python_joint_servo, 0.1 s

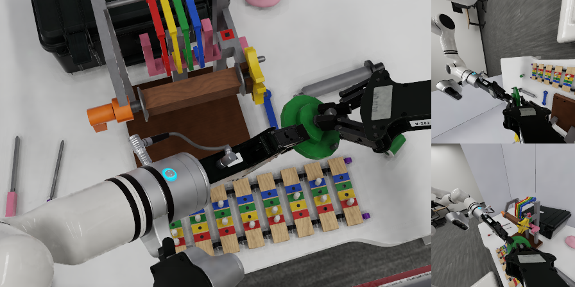R joints -2 99 -91 -92 94 70 -64, 307 -115 240, 31 81 -50, 86 -46 -20, 11. L joints -20 -100 129 97 101 33 -27, 296 -65 232, 25 -85 -46, 5 48 -87, 21. Camera 110 69 822, 32 -9 -94, -27 -96 0
right.servo_j([-0.039, 1.731, -1.595, -1.611, 1.633, 1.219, -1.119])
right.gripper.move(0.011)
left.servo_j([-0.354, -1.744, 2.251, 1.688, 1.756, 0.581, -0.473])
left.gripper.move(0.021)

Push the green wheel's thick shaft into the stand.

right.gripper.move(0.000)
left.servo_j([-0.359, -1.753, 2.252, 1.677, 1.761, 0.577, -0.473])
left.gripper.move(0.020)
